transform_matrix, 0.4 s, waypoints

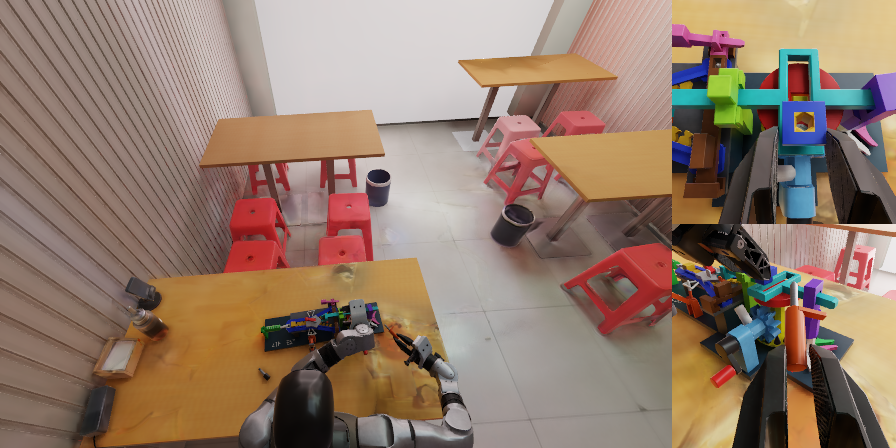R 265 -258 134, 74 66 -14, 67 -75 0, 11. L 350 -132 130, 70 5 -72, 7 -100 1, 23. Camera -74 -67 1085, 67 -2 -74, -6 -100 -3
right matrix: 0.104 0.666 0.739 0.265 0.095 -0.746 0.659 -0.258 0.990 0.002 -0.141 0.134; gripper: 0.011
left matrix: 0.715 0.074 0.695 0.350 0.057 -0.997 0.047 -0.132 0.697 0.006 -0.717 0.130; gripper: 0.023

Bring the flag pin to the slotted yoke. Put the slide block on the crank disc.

right matrix: 0.102 0.666 0.739 0.265 0.094 -0.746 0.659 -0.258 0.990 0.002 -0.139 0.134; gripper: 0.000
left matrix: 0.717 0.075 0.693 0.349 0.052 -0.997 0.054 -0.133 0.695 -0.003 -0.719 0.125; gripper: 0.011
